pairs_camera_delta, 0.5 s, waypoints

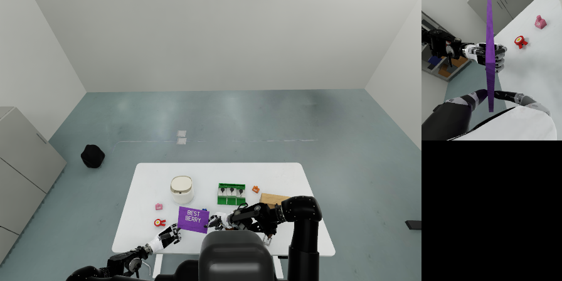R -29 414 972, -91 37 20, 17 -10 98, 6, tips -24 140 198, -32 166 213, -39 127 163, -60 130 156, -81 134 150. L -150 428 988, 77 -61 -20, 18 -9 98, 17, tips 29 118 189, 30 172 199, 37 127 148, 58 132 141, 79 136 135. Camera 1126, -3 -68 -73

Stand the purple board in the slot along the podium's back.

R: position x=-1 y=+3 z=-3 rotation rx=-0.4 ry=-0.5 rz=-0.4 grip=-6 thumb thumb_x=+0 thumb_y=+0 thumb_z=+0 index index_x=+0 index_y=+0 index_z=+0 | L: position x=+0 y=-1 z=+0 rotation rx=+0.1 ry=+0.0 rz=+0.0 grip=+6
